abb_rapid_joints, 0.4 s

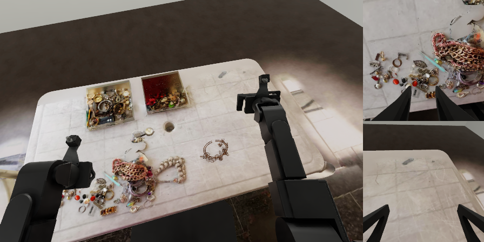R joints -6 8 0 -86 0 0 33, 616 -270 150, 86 -9 -50, -2 -99 15, 99. L joints -23 -18 9 118 20 4 -86, 324 311 126, 19 1 -98, 5 -100 0, 34. Torso joints 20. Base. Camera 217 27 650, 50 -2 -87, -2 -100 1
T_ROB_R: MoveAbsJ [-6.5,7.9,-0.4,-86.4,0.5,0.0,33.4], vmax, fine, tool0;
T_ROB_R: g_MoveTo 99.2;
T_ROB_L: MoveAbsJ [-22.8,-18.0,9.0,118.1,19.9,3.6,-85.9], vmax, fine, tool0;
T_ROB_L: g_MoveTo 33.8;
Set_torso [20.0];
Set_base [0.0,0.0,0.0];

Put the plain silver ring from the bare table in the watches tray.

T_ROB_R: g_MoveTo 99.1;
T_ROB_L: MoveAbsJ [-27.3,-22.8,7.5,119.9,23.7,8.7,-88.1], vmax, fine, tool0;
T_ROB_L: g_MoveTo 34.0;
Set_base [-0.1,0.2,0.0];
